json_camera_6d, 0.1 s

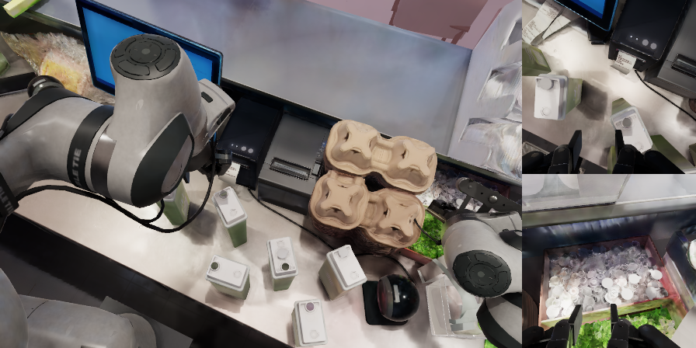R 448 87 833, 39 -16 91, 82 51 -27, 34. L -119 4 695, -1 35 94, 100 -3 2, 40. Camera 906, 0 -45 -89
{"right": {"position": [0.448, 0.087, 0.833], "rotation": [0.416, -0.848, -0.328, 0.820, 0.506, -0.268], "gripper": 0.034}, "left": {"position": [-0.119, 0.004, 0.695], "rotation": [-0.034, -0.936, 0.351, 0.999, -0.029, 0.020], "gripper": 0.040}}

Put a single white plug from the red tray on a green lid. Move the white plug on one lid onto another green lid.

{"right": {"position": [0.458, 0.062, 0.867], "rotation": [0.350, -0.872, -0.343, 0.874, 0.435, -0.215], "gripper": 0.034}, "left": {"position": [-0.056, 0.060, 0.677], "rotation": [-0.032, -0.940, 0.340, 0.999, -0.028, 0.016], "gripper": 0.040}}
